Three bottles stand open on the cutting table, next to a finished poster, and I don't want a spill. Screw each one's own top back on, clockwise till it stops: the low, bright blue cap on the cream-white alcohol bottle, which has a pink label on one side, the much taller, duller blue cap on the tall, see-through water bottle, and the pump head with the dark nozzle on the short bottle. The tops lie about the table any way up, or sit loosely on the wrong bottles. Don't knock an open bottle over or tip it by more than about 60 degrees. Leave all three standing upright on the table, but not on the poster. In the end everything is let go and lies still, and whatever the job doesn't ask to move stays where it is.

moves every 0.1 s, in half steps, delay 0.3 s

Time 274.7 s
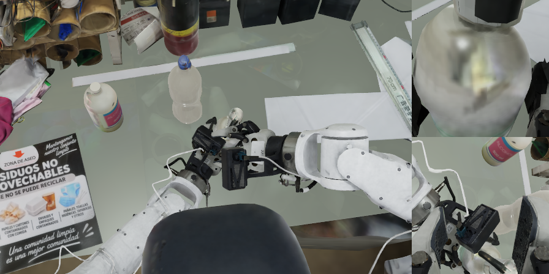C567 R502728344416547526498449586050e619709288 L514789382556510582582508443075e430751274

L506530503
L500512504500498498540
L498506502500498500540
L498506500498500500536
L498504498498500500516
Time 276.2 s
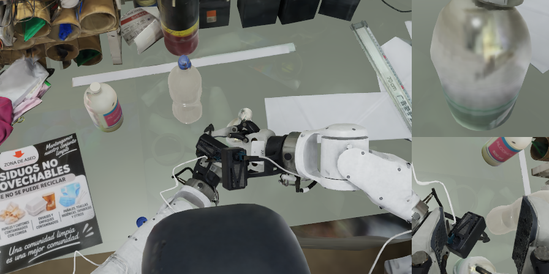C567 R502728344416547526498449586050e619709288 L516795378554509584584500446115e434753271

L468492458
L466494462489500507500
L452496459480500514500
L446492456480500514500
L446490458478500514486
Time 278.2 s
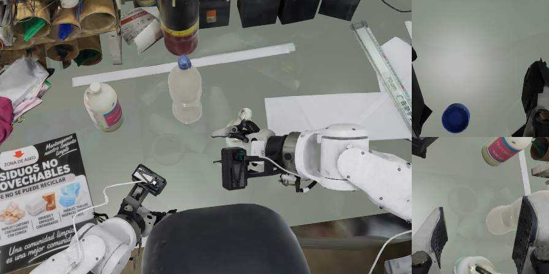C567 R502728344416547526498449586050e619709288 L468791336537574556584500445071e386738250

L483496490493500505500
L487496495496500504500
L489496495498500502500
L489496495496500504500
L489498495
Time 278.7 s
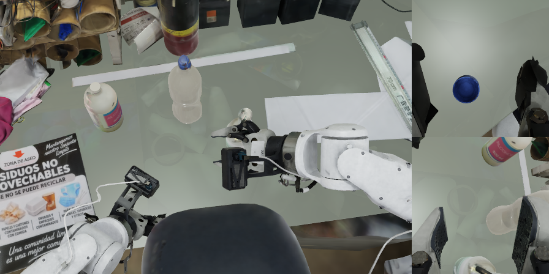C567 R502728344416547526498449586050e619709288 L463791332533580550584500445062e384736249

L490496497498502502500
L490496495498502502500
L494498499
hold
hold
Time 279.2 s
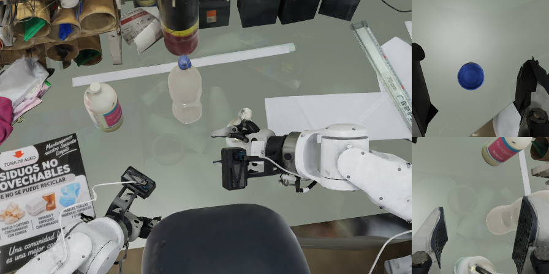C567 R502728344416547526498449586050e619709288 L460791330532582547583500445062e383734248

hold
L496522500500500500492
L492544499500500500492
L495540493498500502495
L497536492
L499534494
L495536491
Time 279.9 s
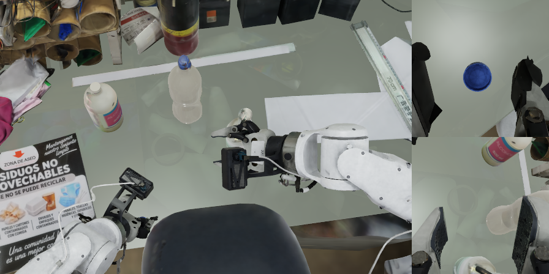C567 R502728344416547526498449586050e619709288 L459795330531582547583500445055e383734248

L497530494
L498522496
L501520494
L503516494
L501516494
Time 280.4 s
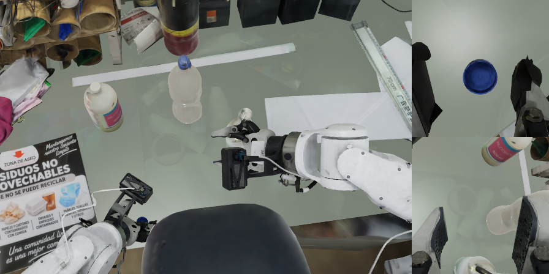C567 R502728344416547526498449586050e619709288 L457801330531583547583500445055e384736246

L501516494
L501516494
L503514494
L502510496
L502506496
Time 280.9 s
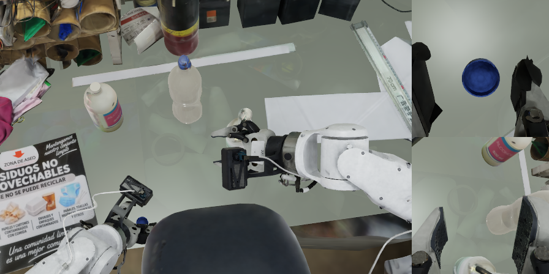C567 R502728344416547526498449586050e619709288 L457805329531583547583500445055e384736246

L502504496
L502502496
L502502496
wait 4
R488518501498494514500 L502502498
R478536502499490528500 L502506498
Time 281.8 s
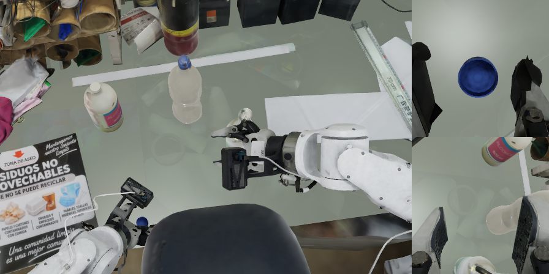C567 R502728344416547526498449586050e619709288 L457806329531583547583500445055e384737246

R477560504497490532500 L502504498500498500460
R476564499497488532500 L500502500500498500460
R474564499497488532500 L500502500500500500460
R474562501497490532500 L500502500500500500471
R474562501497490532500 L498500500500500500471
R476562501497488532500 L498500500500500500471
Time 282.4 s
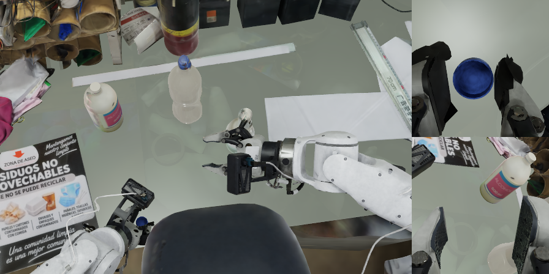C567 R496735345404522518503447585050e617716287 L458807329531583547584500445029e385737246

R476562501497488532500 L500476500
R474560503497490532500 L500450500498500496490
R472562501497490532500 L505440513498500482490
R472562501499488532500e420570513 L506444523497500470490
R472562501499488530500e410566514 L501456524496498465490
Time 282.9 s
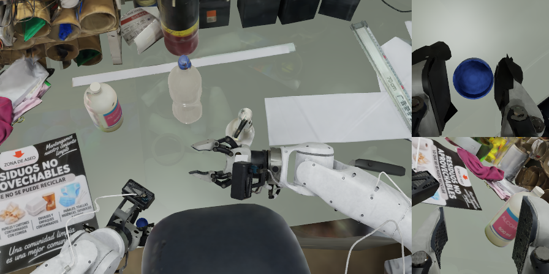C567 R489748345401492507510450586050e607730291 L458805327531583546583499445029e384737245

R474558503497490532500 L500464522494498467490
R483538504498494518500 L502466522492498467490
R492524501 L502464522494498465490
R500504500 L502466522494498465490
L502468520492498465490e511514493
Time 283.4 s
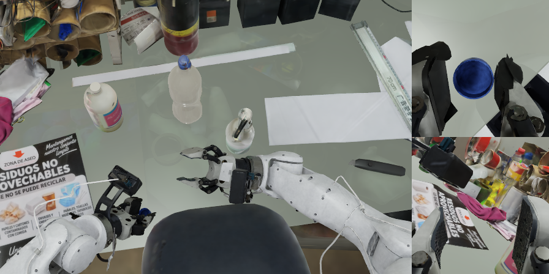C567 R482760345407464497515454587050e588743296 L462793331554574541579473445029e381734244

L504466523494498465490e514518498
L504466521492498465490
L504466521492498465490
L504466523494498465490
L504464523494498463490
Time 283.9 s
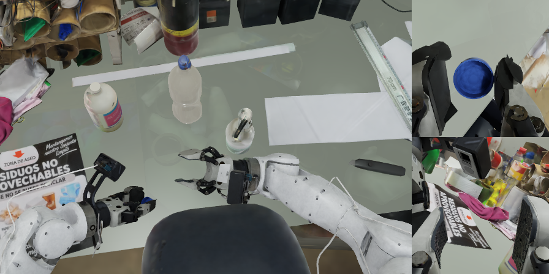C567 R482761346407463497515454588050e586745296 L465784335575555536565445448029e383736243

L504464523492498463490
L506466523492498465490
L506464523494498465490
L506464523494498465490
L506464523494498465490
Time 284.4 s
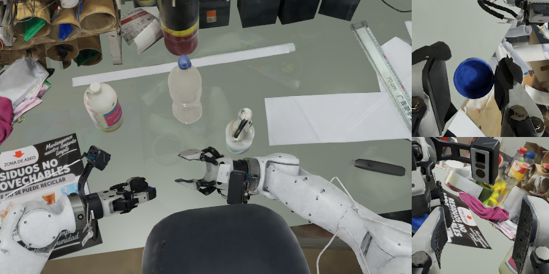C567 R482761345407464497515454588050e586745296 L467775339589530534543422454029e387740245

L506462521494500465490
L506464521494500465490
L502478516496498479490e525518509
L502480514496498481490e523518507
L503476512496500477490
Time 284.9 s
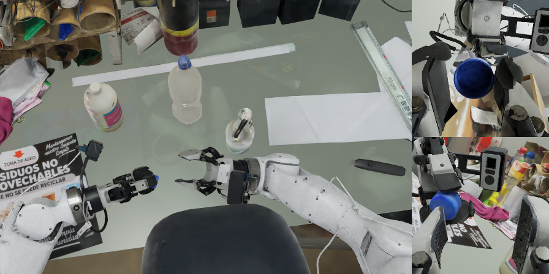C567 R482761345407464497515454588050e586745296 L470766343594502533516410460029e392744249

L503480512496500477490
L501486510499498488490
L501486508499498490490
L499484508499500488490
L501486508497500488490
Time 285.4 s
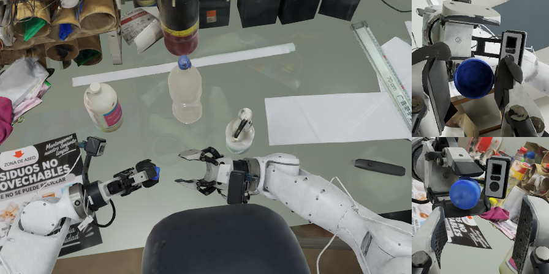C567 R482761345407464497515454588050e586745296 L471761345593486534499407464029e398748251

L501486510497500490490
L501484508499500490490
L501484508499500488490
L499488506499500492490
L500494504
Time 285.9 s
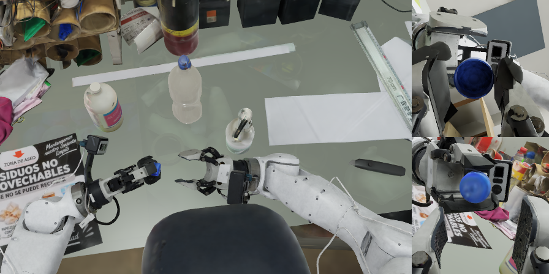C567 R482761345407464497515454588050e586745296 L472758347591478534490406466029e400750252

L498494504
L498494504
L498494504
L498494504
hold
hold
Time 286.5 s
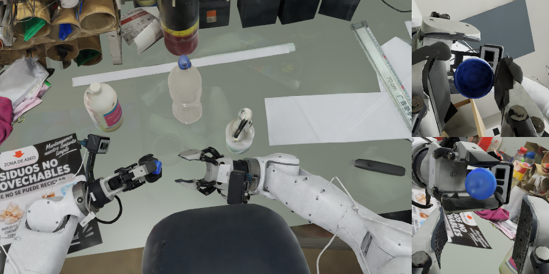C567 R482761345407464497515454588050e586745296 L472757347590475534486407467029e401750253

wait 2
R484492500
R470486499
R476484499
R478482500
R478484502
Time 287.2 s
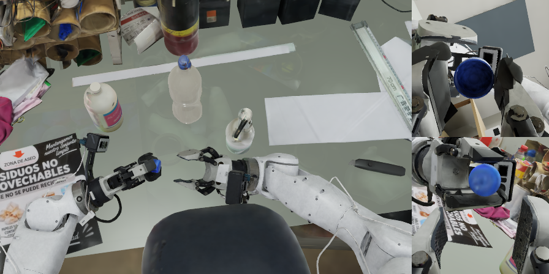C567 R480761345407465497515454588050e585745296 L472757347590474534486407467029e401750253

R476482499
R486486502
R488488503
R488488503
R486488502
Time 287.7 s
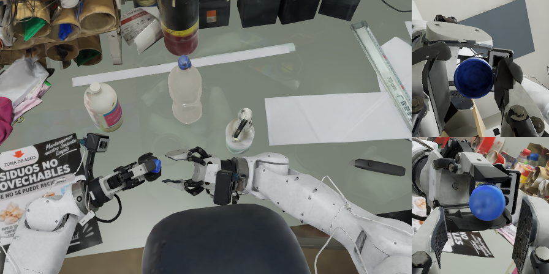C567 R475759345407465497514454588050e583745297 L472757348590474534486407467029e401750253

R488488503
R486490502
R488490503
R492492503500502502460
R498494504500502502460
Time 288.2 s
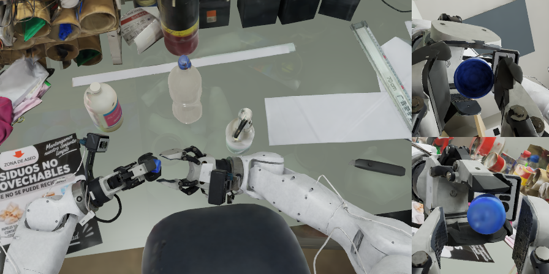C567 R472757345407465497514454588050e582745298 L472757348590474534486407467029e401750253

R500494502500500502462
R500496500500500500472
R500496500500500500472
R498496500500500502472
hold
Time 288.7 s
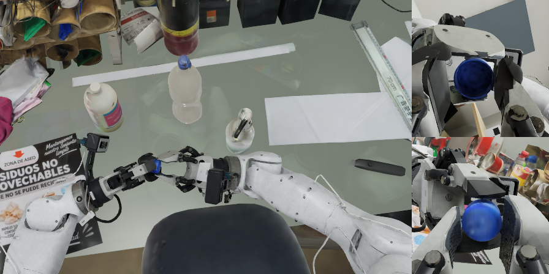C567 R471757345407464498515454588028e581745298 L472757347590474534486407467029e401750253

hold
hold
hold
L500502500500500500522
L500502500500500500522
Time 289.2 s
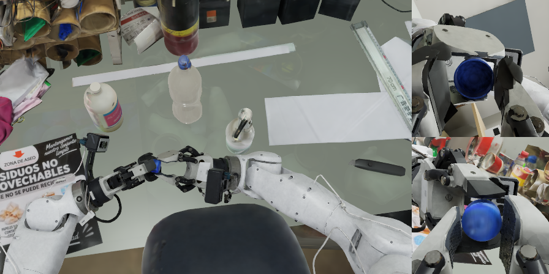C567 R471757345407464498515454588028e581745298 L472756347590474534486407466029e401750253

L500502500500500500519
R504504502 L502500498502500500505
R504506502
R502504502
R502504502
L475508489
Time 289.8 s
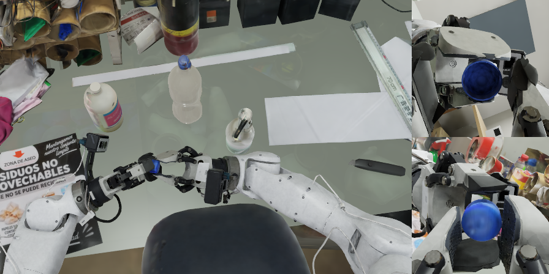C567 R470756345407463497515454588028e581745298 L472757348590474534486407466050e401750253

L448514478
L429526484503494508500
L428532492506488517500
L452522497505490513500
L469516507508488517505e498502482
L476518517515484526505e502506482
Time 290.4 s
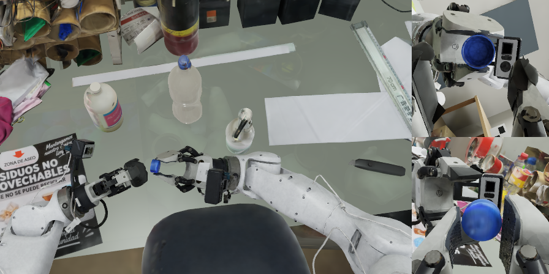C567 R471756345407463497516454588028e581745298 L462760345590476536490407463050e398749250

L469514525517478526510
L471514525517480526508
L471516523515480528513
L471516523515480528509
L472516521517480528513
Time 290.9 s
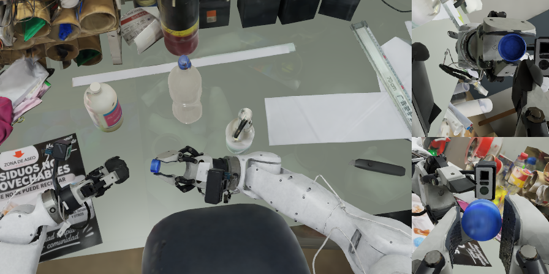C567 R471756345407463497516454588028e581745298 L454765349588490547515413454058e396748245

L471516523517480528509e512512483
L471516523515480526513e516514484
L471514525515480526509
L471516523517480526513
L473516523517480526509
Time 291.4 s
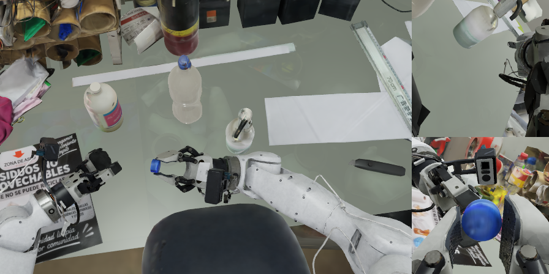C567 R471756345407463497516454588028e581745298 L447771356579505561545428447076e396749241

L475518523515480526513
L473516523515482528509
L473514523515482528513
L473516523517480526509
L475516523517480526513
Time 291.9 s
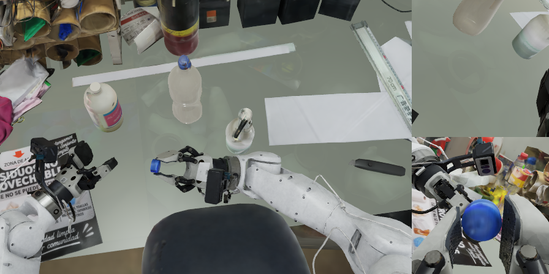C567 R471756345407463497516454588028e581745298 L439776363564513576570451448095e400752238

L476520521515480526509
L475518523515480528512
L478522522515482528508
L485522531514484524505
L490520537510486519500
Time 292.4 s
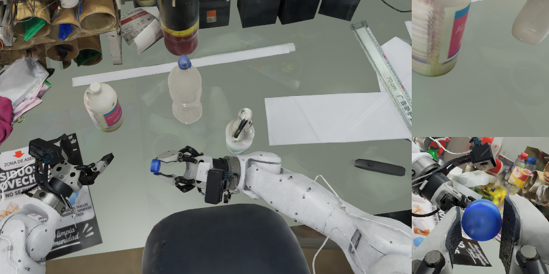C567 R471756345407463497516454588028e581745298 L431779370545514588588479458113e403754238

L496512536508490515500
L503508528505496507500
L508506523
L508504521
L506502517
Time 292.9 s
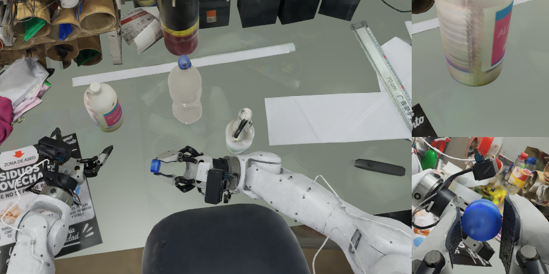C567 R471756345407463497516454588028e581745298 L427784378532512594595500468119e406755242

L507502513
L507502513
L507502513
L505502513
L505502509
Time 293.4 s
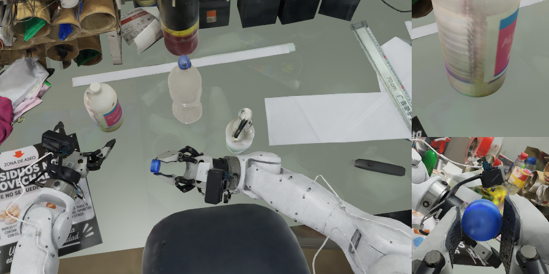C567 R471756345407463497516454588028e581745298 L428785382531512594595500468119e408756246

L504500504
hold
hold
hold
L511508527
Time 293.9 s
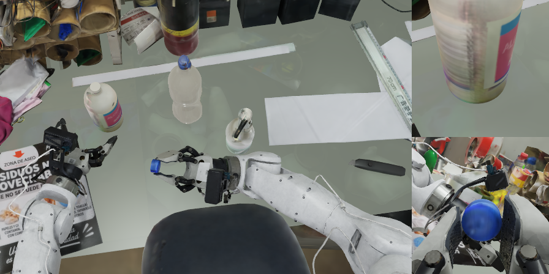C567 R471756345407463497516454588028e581745298 L429785384531512594595500468119e409755249

L518516552
L516508542
L510508537
L510512537
L514510540
L510506533
L508504523
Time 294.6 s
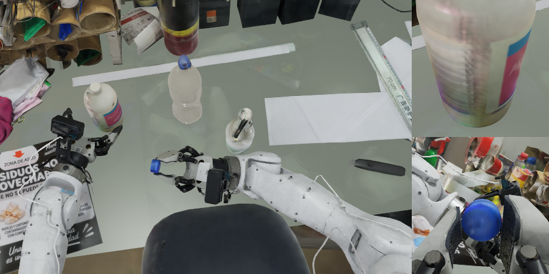C567 R471756345407463497516454588028e581745298 L432788393532512594595500468119e413754258

L506502517
L506502517
L506502515
L505502513
L503502512
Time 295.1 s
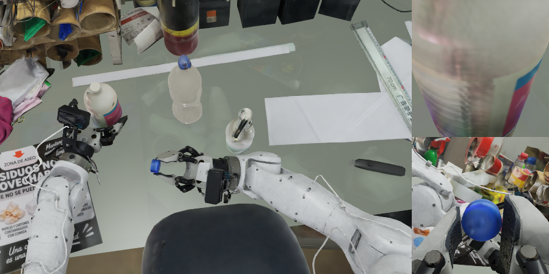C567 R471756345407463497516454588028e581745298 L434790400532512594595500468119e416752267

L505500513
L505500513
L503500508
hold
hold
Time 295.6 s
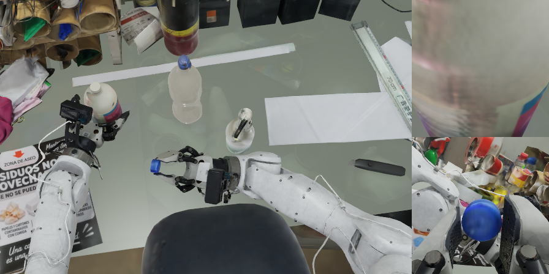C567 R471756345407463497516454588028e581745298 L435790403532512594595500468119e418750271

hold
hold
L502500500500500500460
L500500500500500500460
L500500500500500502460
L500500500500500502460
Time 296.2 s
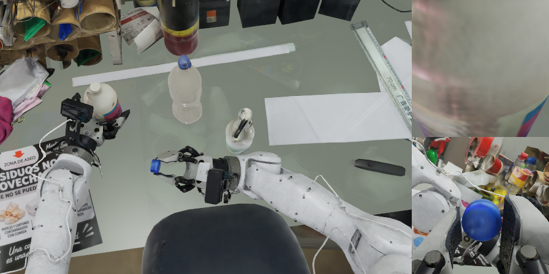C567 R471756345407463497516454588028e581745298 L435790404532512594595500468113e418750272

L500500500500498500460
L498500500500498500460
L500500498500500500460
R502496504491506487490 L500476496
R505492507483514476490 L503452494
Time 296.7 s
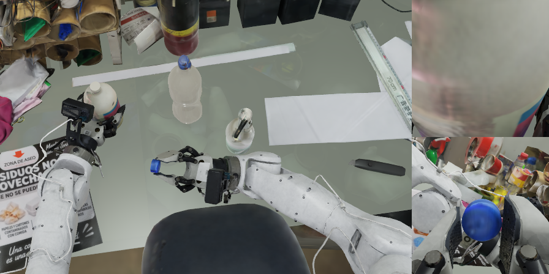C567 R471756345407463497516454588028e582745297 L435790404531512594595501468087e418750271

R510480503479516476490 L515452471502502498490
R508480501478514478490 L530468449504504498490
R504484498487508487490 L525492458
R504484498487508487490 L523496456500504500490
R504488504482514478490 L530492449502504500490
